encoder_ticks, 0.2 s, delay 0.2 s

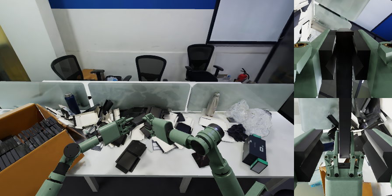R joints 121 -101 -105 -112 5 76 95, 577 3 318, 73 50 -47, -38 -27 -89, 42. L joints 76 110 -90 -95 -49 38 -61, 646 95 259, 68 -73 -8, 38 26 89, 14. Torso joints 666. Base. Camera 99 -1 821, 82 0 -58, 1 -100 0
3428,904,850,779,2110,2911,3131,42,2911,3304,1019,966,1489,2479,1349,14,666,0,0,2048

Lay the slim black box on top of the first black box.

3440,906,842,849,2112,2852,3138,22,2911,3304,1019,966,1489,2479,1349,10,666,0,0,2048
